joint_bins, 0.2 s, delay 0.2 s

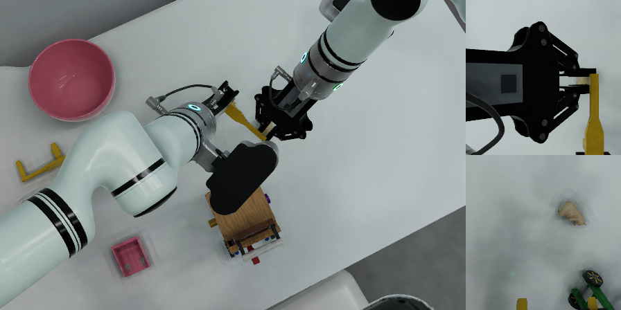R joints 55 73 -138 -75 104 61 97, 347 -115 165, -2 42 -91, -91 -38 -16, 8. L joints -82 -90 156 78 -70 -39 -286, 408 -73 187, 32 -43 -85, -25 82 -51, 15. Camera 171 35 949, 21 -11 -97, -47 -88 0

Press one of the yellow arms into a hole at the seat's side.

128 124 130 126 131 131 128 91 128 128 128 128 128 128 128 0
